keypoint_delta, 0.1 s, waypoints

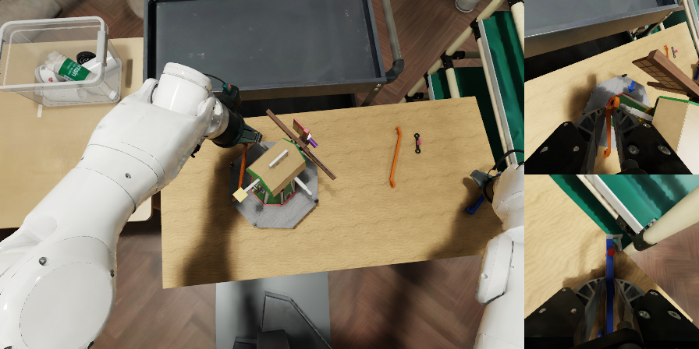R 634 843 154, 34 93 14, 73 -17 -66, 11. L -39 668 245, 38 92 8, 87 -33 -37, 7. Camera 861, 0 97 24, 100 0 0

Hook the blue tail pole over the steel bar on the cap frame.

R500500499508498493492502508 L500500500494503503505498498
